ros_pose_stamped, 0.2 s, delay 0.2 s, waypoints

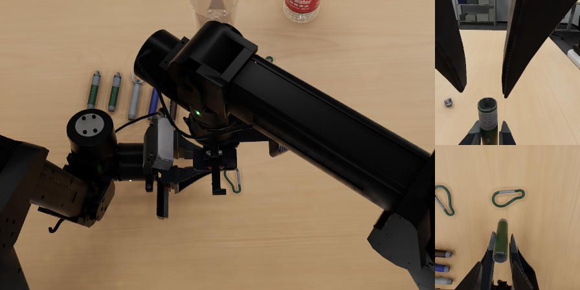R 267 35 125, 1 2 -100, -100 0 -1, 20. L 265 40 74, 0 -100 -9, -100 0 1, 12. Camera 0 2 864, 35 4 -94, -2 -100 -5
right_pose: {position: {x: 0.2673, y: 0.0353, z: 0.1246}, orientation: {x: -0.706, y: 0.708, z: 0.005, w: 0.010}}
right_gripper: {position: 0.0200}
left_pose: {position: {x: 0.2650, y: 0.0404, z: 0.0743}, orientation: {x: 0.523, y: -0.519, z: 0.477, w: 0.479}}
left_gripper: {position: 0.0118}

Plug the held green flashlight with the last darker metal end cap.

right_pose: {position: {x: 0.2904, y: 0.0030, z: 0.1253}, orientation: {x: -0.636, y: 0.771, z: 0.004, w: 0.002}}
right_gripper: {position: 0.0211}
left_pose: {position: {x: 0.2645, y: 0.0405, z: 0.0740}, orientation: {x: 0.522, y: -0.519, z: 0.477, w: 0.479}}
left_gripper: {position: 0.0000}
